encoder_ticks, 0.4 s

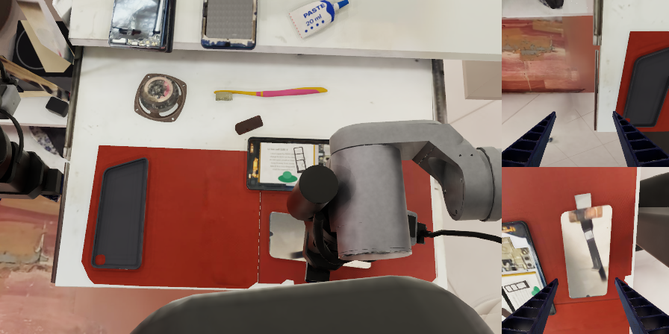R joints -61 -53 68 -128 -62 84 101, 248 -110 43, 1 0 -100, -97 24 -1, 77. L joints -68 77 -71 -106 86 74 50, 339 282 77, 0 0 -100, -14 -99 0, 78. Camera 140 -8 833, 26 -3 -96, -11 -99 0
1359,1440,2820,592,1338,3005,3193,77,1276,2925,1242,839,3031,2893,2618,78

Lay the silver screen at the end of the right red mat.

1395,1424,2844,611,1372,2966,3160,76,1276,2925,1242,839,3031,2893,2618,79
